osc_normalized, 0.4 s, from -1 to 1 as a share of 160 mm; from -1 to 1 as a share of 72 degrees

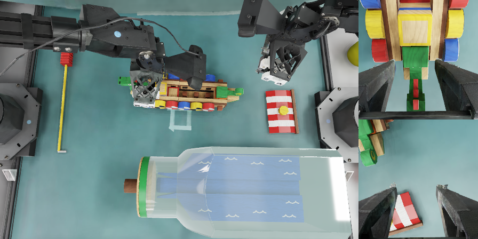R 127 -197 140, 8 16 -98, 96 -28 3, 40. L 86 81 84, 0 10 -100, -100 5 0, 40. Camera -126 4 667, 21 -1 -98, 1 -100 1

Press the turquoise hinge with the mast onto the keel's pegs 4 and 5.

[0.000, 0.000, 0.000, 0.000, 0.000, 0.000, -0.24, 0.207, 0.112, 0.332, -0.005, -0.026, 0.409, -0.36]
